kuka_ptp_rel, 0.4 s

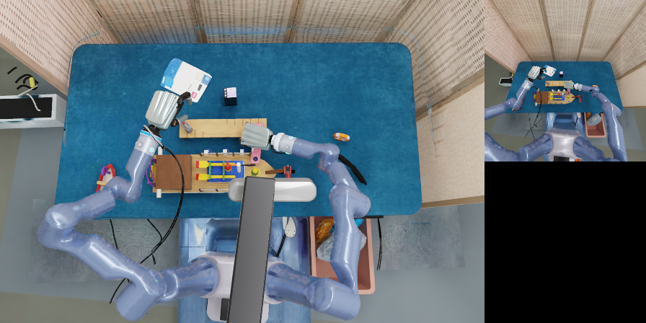R joints 66 -96 0 -37 -126 55 19, 473 -13 98, 0 3 -100, 4 100 3, 7, tips -31 89 126, -29 121 127, -28 83 92, -42 84 79, -72 98 93. L joints -49 -59 -20 -104 58 55 8, 501 197 331, 19 -65 -74, 87 -23 43, 30, tips 17 80 124, 14 133 126, 15 85 84, 29 85 71, 58 99 87. Camera 167 9 1422, 17 1 -99, 6 -100 0

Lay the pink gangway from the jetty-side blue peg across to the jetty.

R: PTP_REL {A1 -0.51, A2 -2.52, A3 -0.47, A4 3.72, A5 -0.28, A6 1.19, A7 0.66}
R: GRIP(0.0)
L: GRIP(33.9)
